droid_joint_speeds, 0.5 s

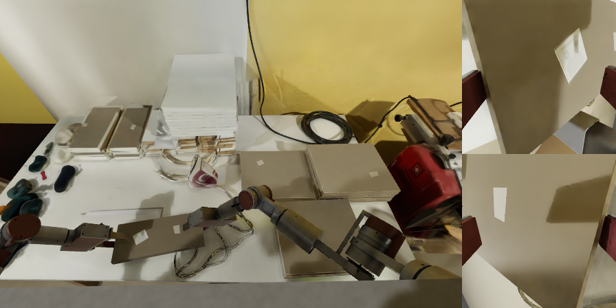R joints 133 -101 -143 -44 62 54 15, 398 147 96, 3 65 -76, 25 -74 -62, 84. L joints -74 -62 92 -103 -64 72 -8, 348 429 103, 18 -61 -77, 8 -77 63, 84. Torso joints 368. Base. Head 0 50. Camera 58 3 934, 65 0 -76, -2 -100 -1

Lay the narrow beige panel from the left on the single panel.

[0.00, 0.00, 0.00, 0.00, 0.00, 0.00, 0.00, 0.00, 0.00, 0.00, 0.00, 0.00, 0.00, 0.00, 0.00, 0.00, 0.000, -0.001, -0.049, 0.000, 0.00, 0.00]
